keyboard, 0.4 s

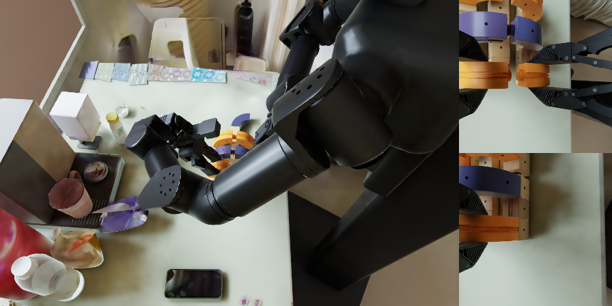R 55 891 499, -37 93 4, -9 0 -100, 33. L -39 895 506, 53 85 -5, -9 0 -100, 33. Camera 986, 0 85 53, 100 0 0

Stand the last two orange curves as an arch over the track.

R> a1 f2 w1 x11 L> d1 f2 w2 x10
